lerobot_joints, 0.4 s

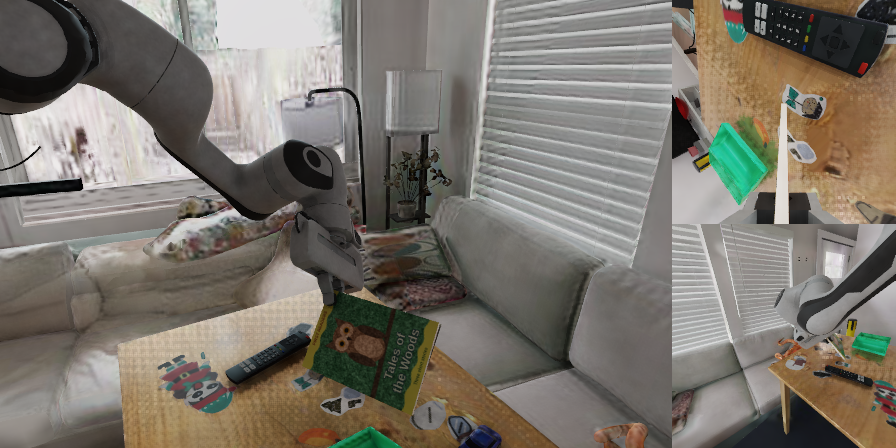R joints 33 51 -12 -80 -28 97 -56, 616 148 112, -17 -72 -67, 63 44 -64, 6. Camera 430 -427 474, 30 89 -36, 95 -33 -2
{"j1.pos": 32.7, "j2.pos": 51.3, "j3.pos": -11.6, "j4.pos": -79.6, "j5.pos": -28.2, "j6.pos": 97.3, "j7.pos": -56.1, "grip.pos": 8}

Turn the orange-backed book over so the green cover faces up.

{"j1.pos": 32.7, "j2.pos": 54.7, "j3.pos": -11.1, "j4.pos": -79.3, "j5.pos": -30.1, "j6.pos": 101.0, "j7.pos": -57.2, "grip.pos": 6}
